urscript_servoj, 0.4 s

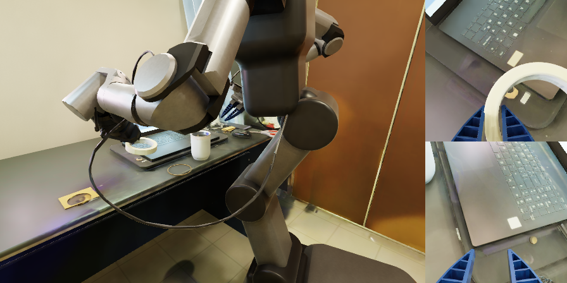R joints 43 -58 5 -131 109 -21 31, 219 -232 115, 56 49 -67, 77 -60 20, 31. L joints -8 42 -6 -99 -104 -62 -20, 392 189 106, 35 -62 -70, -93 -34 -16, 15. Camera -188 720 378, 42 -84 -35, -90 -44 0
servoj([0.7497, -1.0123, 0.0934, -2.2868, 1.9104, -0.3658, 0.5332]) # right
rq_move(178) # right
servoj([-0.1431, 0.7377, -0.1087, -1.7200, -1.8195, -1.0802, -0.3449]) # left
rq_move(219) # left

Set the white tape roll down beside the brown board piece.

servoj([0.9105, -1.0461, 0.0737, -2.2195, 1.4177, -0.2073, 0.0845]) # right
rq_move(175) # right
servoj([-0.1085, 0.7534, -0.0574, -1.6530, -1.7719, -1.0736, -0.3302]) # left
rq_move(255) # left
